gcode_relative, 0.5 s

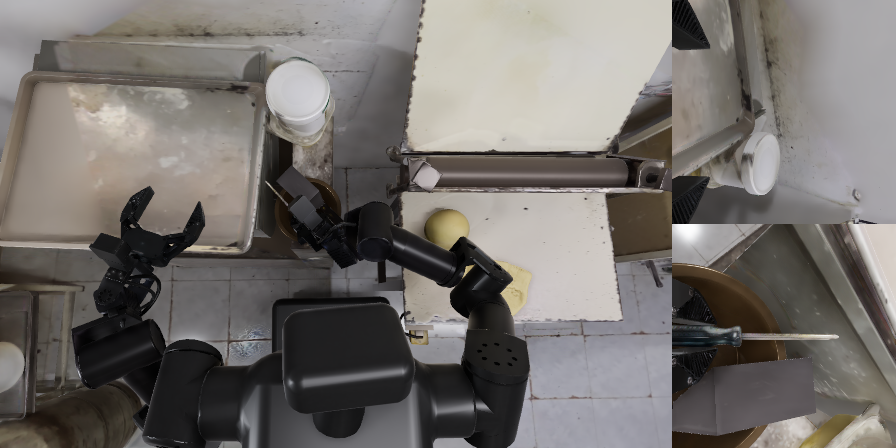R 362 92 39, 43 41 -80, 69 -72 0, 21. L 369 325 298, 92 -28 -28, -30 -95 -1, 103. Camera 158 11 1068, 18 -2 -98, -1 -100 2

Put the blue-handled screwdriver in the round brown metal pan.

T1 G91 G1 X-0.1 Y0.2 Z-5.1 A0.1 B-0.1 C0.6 S31.1
